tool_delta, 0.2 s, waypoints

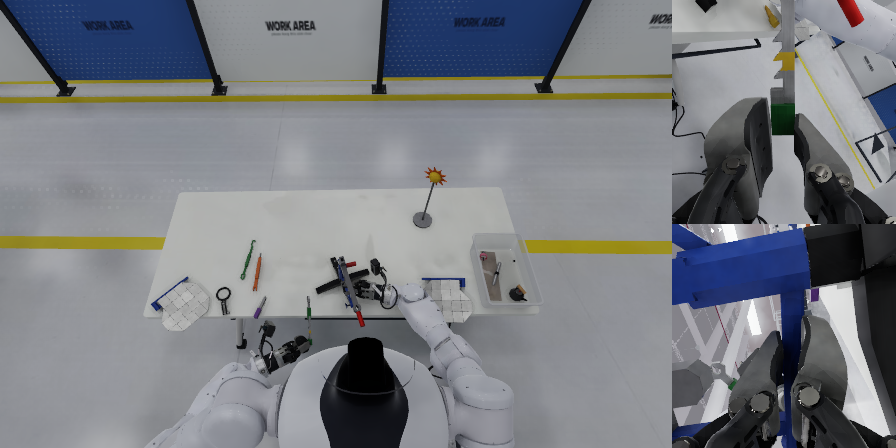R 1 1271 561, -96 7 26, 4 99 -12, 13. L -129 1237 342, 87 7 48, 34 -80 -50, 14. Camera 1335, -2 84 55, 100 3 0

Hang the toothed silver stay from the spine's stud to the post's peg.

R499501499500500501487 L496511525494502489486
